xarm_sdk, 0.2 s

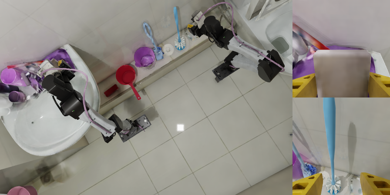R 304 -274 423, 84 21 -49, 25 -97 0, 44. L 368 404 767, 90 11 -41, 13 -99 1, 54. Camera -105 62 1665, 16 8 -98, -53 -83 -16
right.set_servo_cartesian([304.0, -273.9, 422.8, 179.6, -60.5, 14.6])
right.set_gripper_position(395)
left.set_servo_cartesian([368.0, 404.3, 766.5, 178.4, -65.5, 8.7])
left.set_gripper_position(484)

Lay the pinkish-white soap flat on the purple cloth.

right.set_servo_cartesian([304.0, -274.0, 422.8, 179.6, -60.6, 14.5])
right.set_gripper_position(402)
left.set_servo_cartesian([364.3, 400.8, 771.7, 179.0, -69.2, 8.1])
left.set_gripper_position(395)
